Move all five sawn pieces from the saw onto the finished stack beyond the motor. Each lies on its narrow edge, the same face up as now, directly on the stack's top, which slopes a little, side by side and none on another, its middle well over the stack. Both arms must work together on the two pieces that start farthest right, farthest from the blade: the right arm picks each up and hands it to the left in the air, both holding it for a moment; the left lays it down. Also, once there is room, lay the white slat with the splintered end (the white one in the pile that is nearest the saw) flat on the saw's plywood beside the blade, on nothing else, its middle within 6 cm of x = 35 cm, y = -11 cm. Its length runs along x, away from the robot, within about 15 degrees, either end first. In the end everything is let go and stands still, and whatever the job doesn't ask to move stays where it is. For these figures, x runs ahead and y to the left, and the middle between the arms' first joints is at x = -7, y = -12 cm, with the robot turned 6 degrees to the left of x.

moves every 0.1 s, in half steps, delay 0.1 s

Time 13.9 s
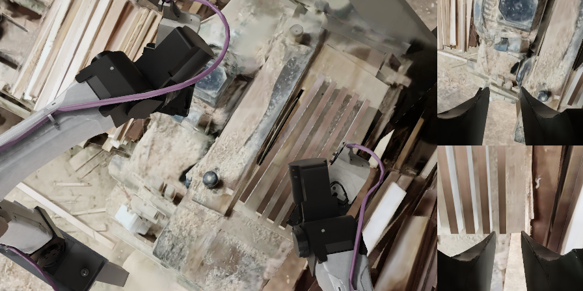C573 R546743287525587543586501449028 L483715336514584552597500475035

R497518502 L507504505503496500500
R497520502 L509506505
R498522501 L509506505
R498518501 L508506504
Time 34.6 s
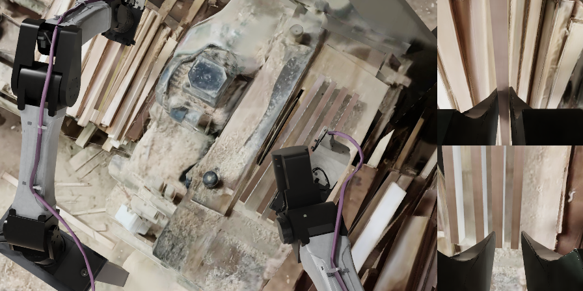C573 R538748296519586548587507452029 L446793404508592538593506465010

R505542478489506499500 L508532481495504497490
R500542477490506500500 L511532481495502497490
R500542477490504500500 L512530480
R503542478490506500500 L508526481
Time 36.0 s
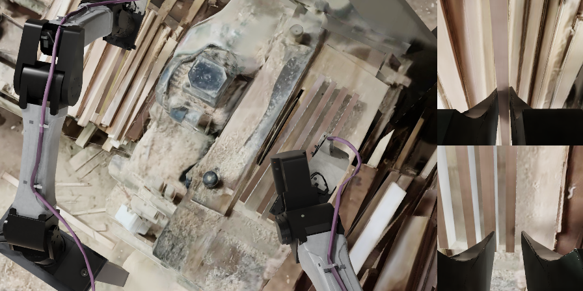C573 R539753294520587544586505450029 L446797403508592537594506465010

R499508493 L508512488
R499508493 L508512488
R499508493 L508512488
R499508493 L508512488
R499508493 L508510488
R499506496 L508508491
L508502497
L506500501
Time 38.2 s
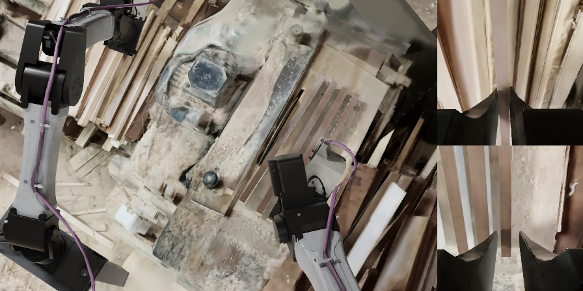C573 R539757292522589540586502449025 L446800401509593535593505465010

R502512499 L499506496
R502510499496500501500 L499504498
R500514497494500499500 L499504498498500501490
R500514497 L499506496
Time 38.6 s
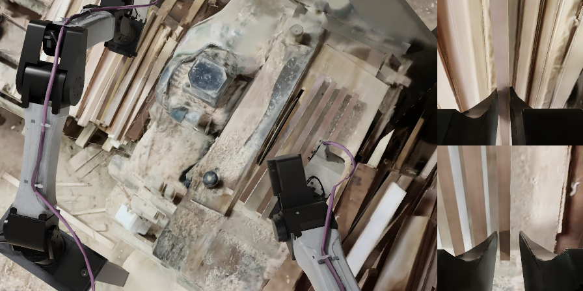C573 R539760291522590539586501449025 L446802400508594534593505465010

R500506500 L499510496496500501490
L498510494
L498512494
hold
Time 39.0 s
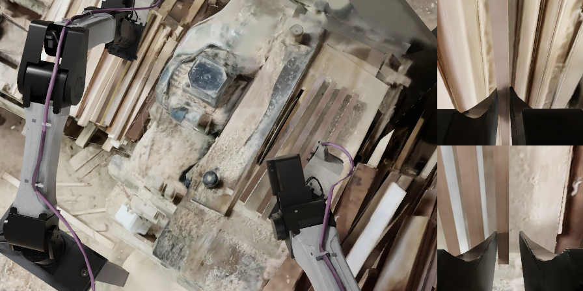C573 R539761291522590537586500449025 L446804399508594532593504465010

L499504498498500501490
L498510494
L498514491496500501490
L498516491
L497520490
L497524487494500502490
L496530482491500502490
R500496503 L496530482491500502490
R500500500 L500500500500500500490
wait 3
R500500500500500500475 L499502498500500500520
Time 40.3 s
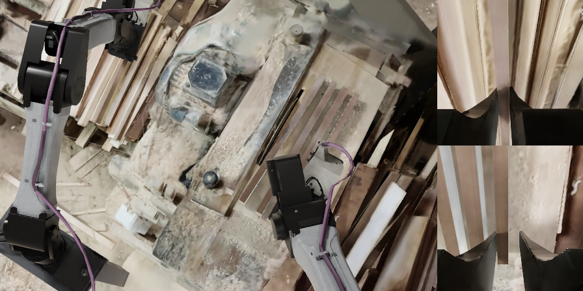C573 R539761291523590537586499449025 L446804399508594532593504465010

R500500500500500500475 L499502498500500500520
R500500500500500500490 L500502497500500500517
R500500500500500500489 L503502495
R500500500500500500489 L503502495
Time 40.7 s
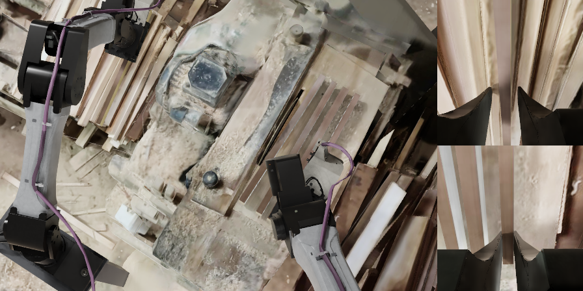C573 R539761291523590537586499449011 L446804399507594533593505465029

L503502495
L503502495
R498464507510500503490 L508458517508500497500
R497426515522500505490 L513414538518500494500
R496410518528500506490 L512384531518500494500
R496398518531500506490 L511356527518500494500
R493416513522496503490 L509344518516498495500
R490436513516494500490 L509354508515496496500
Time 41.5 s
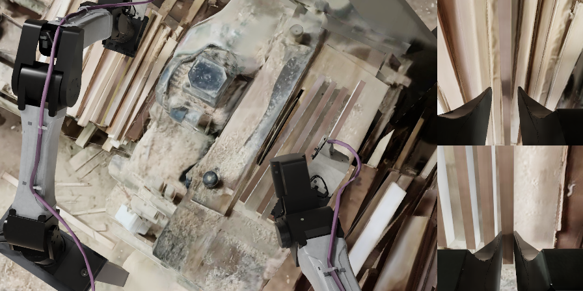C573 R538752293520587546586506449011 L446795400508593535594505465029

R489446512512492498490 L507380499512496496500
R483444514513490497490 L503388495510496497500
R482442512513490497490 L501386492509496498500
R480442511513490497490 L499380493510496497500
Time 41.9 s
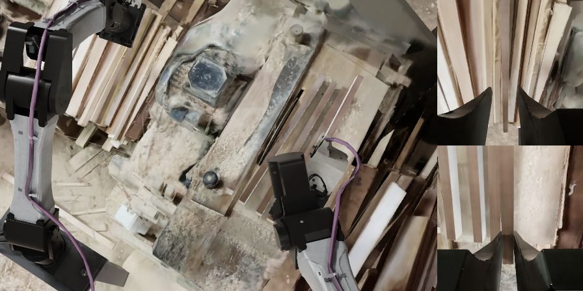C573 R537749293519586547587507451011 L447781397509593536594504467029

R482442512515490496490 L503370500515496496500
R482440512516490495490 L503368500515496496500
R480440511516488495490 L503370498515496496500
R486444511515490496490 L503390500513496497500
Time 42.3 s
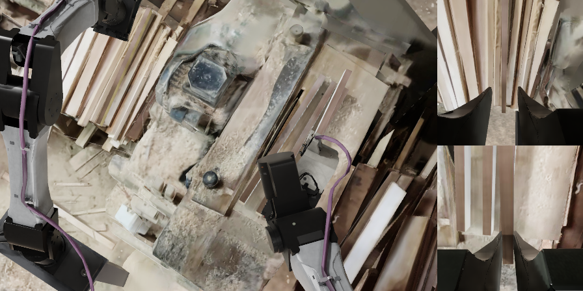C573 R533746293518585549589507456011 L447767394509592537595503468029

R485444510515490496490 L506388501516496498500
R482444509516490495490 L508380497516494498500
R476442509516490495490 L511366494518494496500
R483444511515492496490 L508376504520494497500
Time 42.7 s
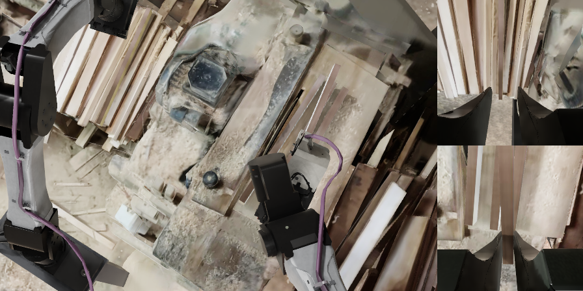C573 R530744293517584551591506460011 L448757390510593536595502469029

R483444511515492496490 L514376504520494497500
R482446509516492495490 L515376493519494498500
R476446509516490495490 L519368485520492497500
R482450509515492496490 L516378498523494497500
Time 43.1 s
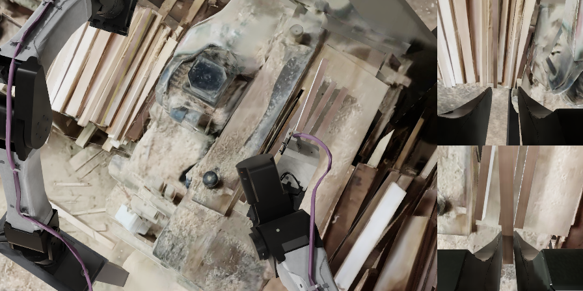C573 R527742293516583553593506464011 L451747386510592537596501471029

R483458514515492496490 L518382494523492497500
R480472516512492496490 L522388480519490498500
R471482518511490494490 L528388465516490498500
R476482519511492494490 L519398482519492498500
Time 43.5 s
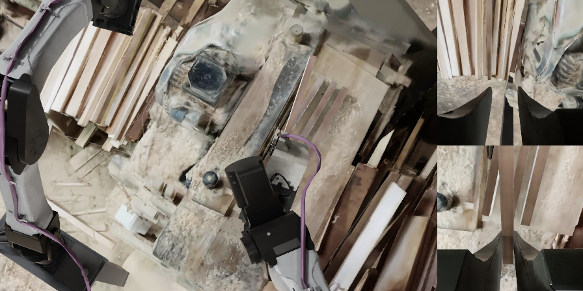C573 R523741294515582555594505467011 L456737380510592539596501472029

R478484517511492494490 L522400483522490495500
R478482515511492494490 L526404472519490495500
R473480514511490494490 L536404456518490496500
R480480513509492495490 L525416470516492498500
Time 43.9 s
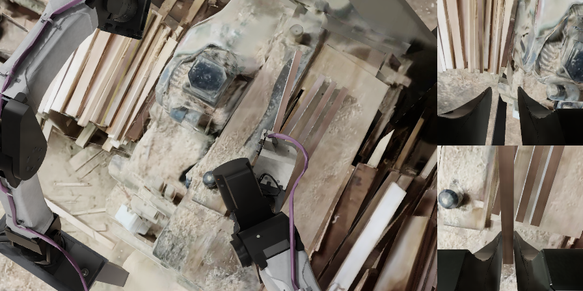C573 R519741294514581558596504471011 L462729374511591541596501474029

R481480515509492495490 L526424472516490498500
R480480516511492494490 L530428466515488496500
R472480517511492494490 L538422457516488495500
R470480514511490494490 L547418450518488494500
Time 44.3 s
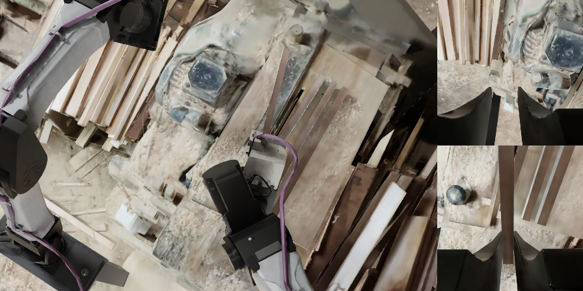C573 R516741294512580559597503475011 L469725366510591540597501475029

R471480515511492494490 L546422451518486494500
R476480514511492494490 L540428461518486494500
R477480516512492496490 L540430463517486492500
R478482515512492496490 L542430459518486491500
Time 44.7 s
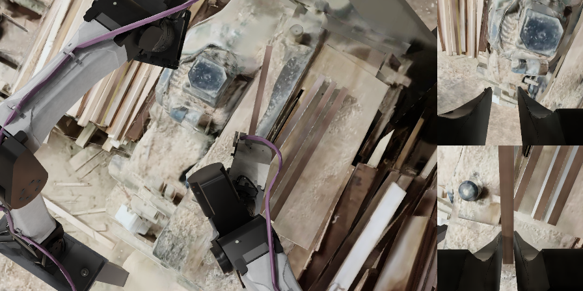C573 R512740294511578561598502479011 L479721356510591541597501476029

R481484515509492495490 L538430465518486491500
R482488512508494494490 L543442464515486493500
R483488514509494495490 L545454467513486497500
R483486514509494495490 L545466470510486500500
